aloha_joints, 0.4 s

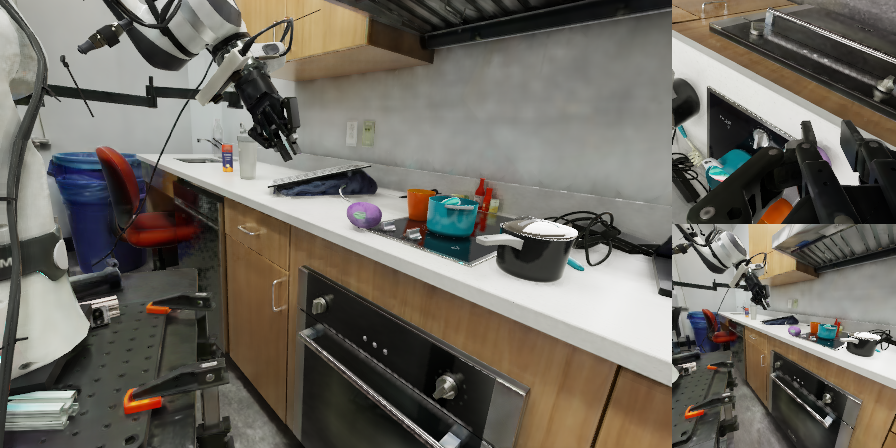R joints 2 -22 41 -150 -28 135 24, 388 211 184, 43 -35 -83, -47 70 -54, 26. Camera 214 -458 229, 37 89 -27, 93 -37 6
[0.029, -0.383, 0.708, -2.619, -0.494, 2.364, 0.426, 0.29]

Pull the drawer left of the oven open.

[-0.043, -0.199, 0.762, -2.624, -0.790, 2.555, 0.328, 0.29]
